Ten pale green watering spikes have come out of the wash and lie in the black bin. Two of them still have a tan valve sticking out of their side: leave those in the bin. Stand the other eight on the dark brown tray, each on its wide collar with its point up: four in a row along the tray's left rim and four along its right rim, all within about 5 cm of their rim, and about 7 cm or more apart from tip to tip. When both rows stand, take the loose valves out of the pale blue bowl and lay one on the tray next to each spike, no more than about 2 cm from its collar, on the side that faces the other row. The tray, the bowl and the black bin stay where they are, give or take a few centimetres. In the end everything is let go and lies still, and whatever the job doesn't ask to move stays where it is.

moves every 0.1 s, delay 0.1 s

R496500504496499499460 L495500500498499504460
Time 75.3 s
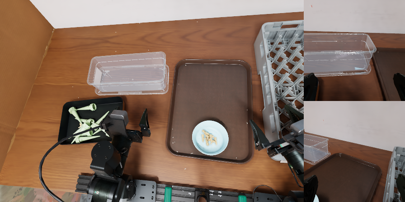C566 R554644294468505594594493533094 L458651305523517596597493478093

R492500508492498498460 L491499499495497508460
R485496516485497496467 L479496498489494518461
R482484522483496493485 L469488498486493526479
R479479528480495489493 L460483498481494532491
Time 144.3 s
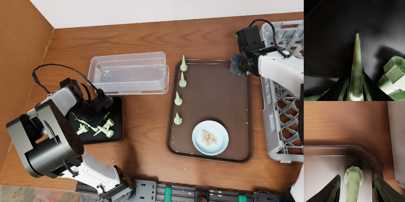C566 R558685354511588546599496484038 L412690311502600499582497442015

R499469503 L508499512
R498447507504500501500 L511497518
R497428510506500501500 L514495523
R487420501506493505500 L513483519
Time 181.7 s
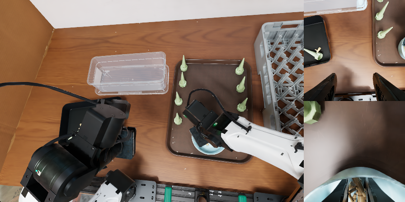C566 R513692294489596524589499546019 L460632282511587549598498481043

R502506499
R502505499
R502505499498501499487
R502505499498501499487
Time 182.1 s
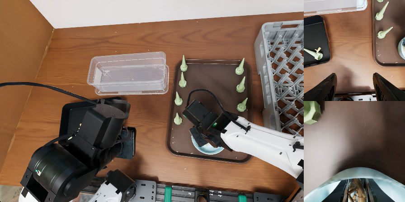C566 R513692294489596524589499546017 L460632282511587549598498481043

R501505499498501500490
R501504499498501500490
R501504499498501500490
R501504499
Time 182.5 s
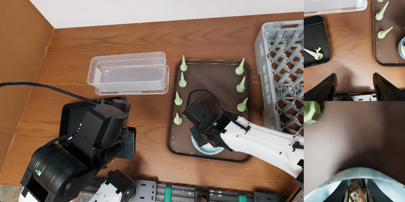C566 R513692294489597524589499546017 L460632282511587549598498481043

R501504499
R501504499
R501504499
R501504499
R501504499
R501504499
R501504499
R498493501500501501490
R494483503501500503490
R499468498501500502490
R502454493501501502490
R500448494502501504490
R497450498504501505490
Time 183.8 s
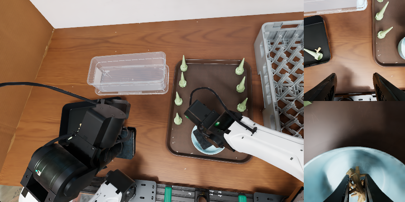C566 R517685290493598519589497546017 L460632282511587549598498481043

R495465500504501505490
R494477502503501505490
R492482504503501504490
R492483504503501504490
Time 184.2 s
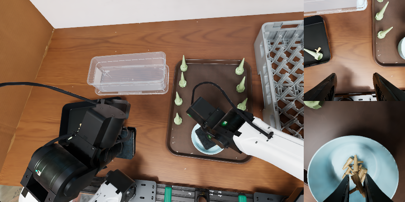C566 R518681289493598519589497546017 L460632282511587549598498481043

R492483505503501505490
R492484504503501504490
R493486503503501504490
R495491502502501503490
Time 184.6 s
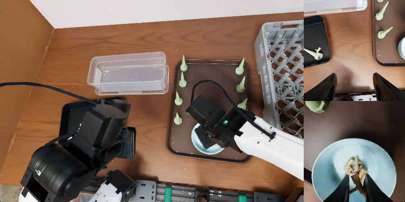C566 R517678290491597522589499545017 L460632282511587549598498481043

R497497500
R498499499
hold
hold
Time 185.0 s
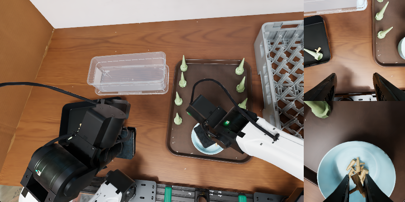C566 R516677290490597522589499545017 L460632282511587549598498481043

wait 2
R500499508499506502490
R500498516497512504490
R500499532495524508490
R503504542491533510490
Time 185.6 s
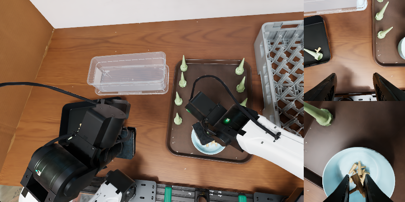C566 R514673295487596525593504536017 L460632282511587549598498481043

R505508546488540512490
R503507546487543514490
R502507545486545515490
R502509543486546515490
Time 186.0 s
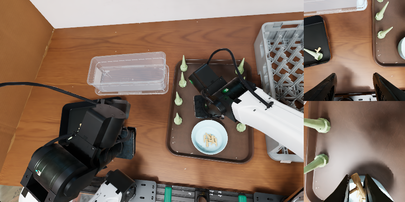C566 R516672313484596523598518494017 L460632282511587549598498481043

R502511550486547516490
R503512557485547516490
R503514562485547516490
R504516561485547516490
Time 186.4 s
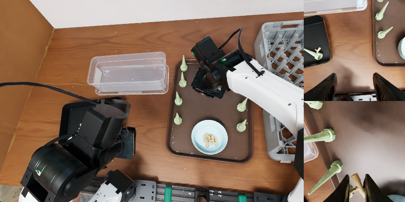C566 R516672332479595523580530448017 L460632282511587549598498481043

R503519558484547517490
R503521555484547517490
R502527551484546517490
R500533547485544516490
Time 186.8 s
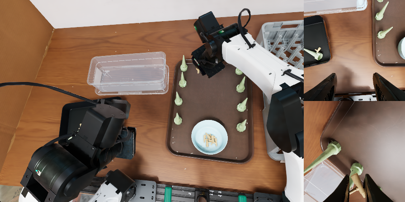C566 R516674353474594524542533416017 L460632282511587549598498481043

R497543533487531511490
R496550521490518507490
R499542507492509503490
R502529503495505502490
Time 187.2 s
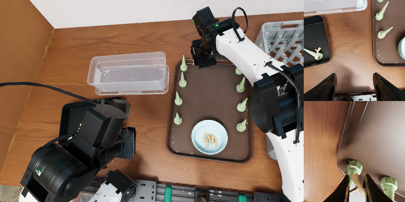C566 R514684361472593523517529406017 L460632282511587549598498481043

R503517501497503501490
R503515501497502500490
R504515499497501500490
R504516500497501500490
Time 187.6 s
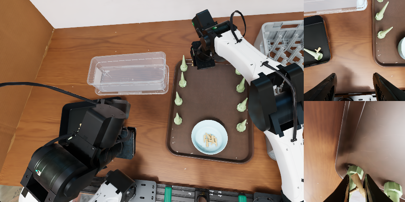C566 R513684362471593524515529405017 L460632282511587549598498481043

R504516498496500500490
R504515498497500499490
R504508500
R502502500
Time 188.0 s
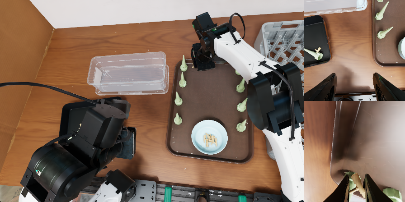C566 R514688362471593521515526405017 L460632282511587549598498481043

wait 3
R497507502
R493514504
R492516505
R492514504
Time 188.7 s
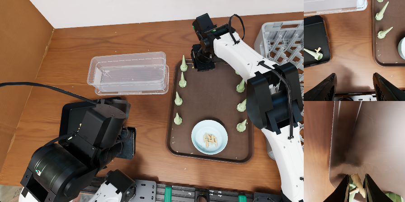C566 R514692362472594520515525404017 L460632282511587549598498481043

R494505504
R495501503
R496501501
R496501501
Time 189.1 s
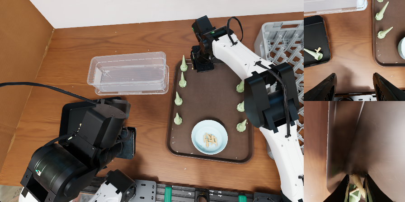C566 R514693363471594521515526404017 L460632282511587549598498481043

R496501501501500500514
R496501500500500500508
R497501499500500500505
R497501499
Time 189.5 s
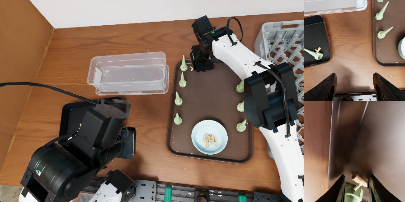C566 R513693364471593521514526405025 L460632282511587549598498481043

R498500498
R499501499
hold
R508489495
